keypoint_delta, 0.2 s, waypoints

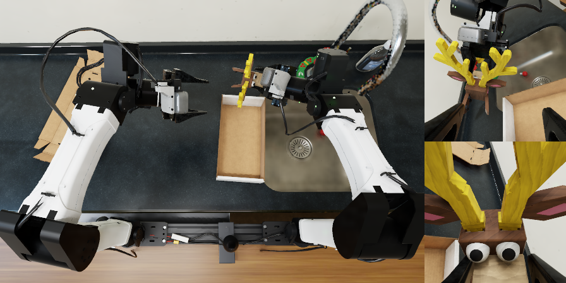R 119 560 328, -80 39 46, 18 -57 80, 42. L -30 486 243, 95 30 7, -12 57 -81, 68. Camera 780, -1 96 26, 100 1 0

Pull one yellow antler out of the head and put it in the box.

R493496488495491497490498486 L513506499501495484507490491
